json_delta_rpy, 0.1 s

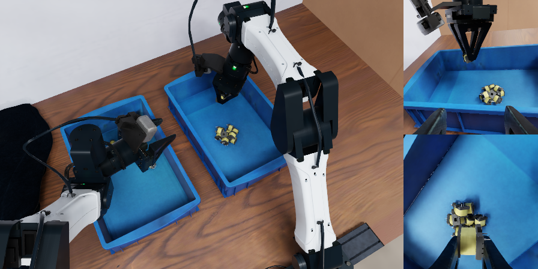R 446 -286 142, 6 24 -97, 62 -77 -15, 15. L 397 -104 182, 21 -97 -15, -97 -19 -13, 46. Camera -16 12 834, 47 -24 -85, -46 -89 0

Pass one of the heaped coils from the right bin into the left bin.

{"right": {"position": {"x": 3.7, "y": -3.8, "z": -5.5}, "rotation": {"roll": -2.1, "pitch": -1.2, "yaw": 3.1}, "grip": 0.10}, "left": {"position": {"x": 0.1, "y": 0.0, "z": -1.0}}}
